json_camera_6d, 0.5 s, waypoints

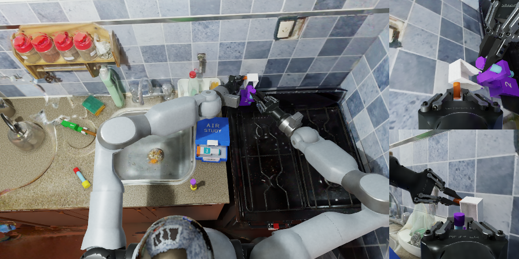R 259 -164 1133, -60 -70 39, 80 -55 24, 22. L 216 -228 1143, 57 -46 67, 4 84 55, 16. Camera 1143, -2 -43 -90
{"right": {"position": [0.259, -0.164, 1.133], "rotation": [-0.045, -0.461, -0.886, 0.802, -0.546, 0.243], "gripper": 0.022}, "left": {"position": [0.216, -0.228, 1.143], "rotation": [0.818, 0.289, -0.498, 0.036, 0.837, 0.546], "gripper": 0.016}}

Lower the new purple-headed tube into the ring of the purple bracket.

{"right": {"position": [0.258, -0.157, 1.147], "rotation": [-0.047, -0.463, -0.885, 0.799, -0.549, 0.244], "gripper": 0.000}, "left": {"position": [0.216, -0.228, 1.143], "rotation": [0.820, 0.289, -0.494, 0.035, 0.836, 0.547], "gripper": 0.000}}
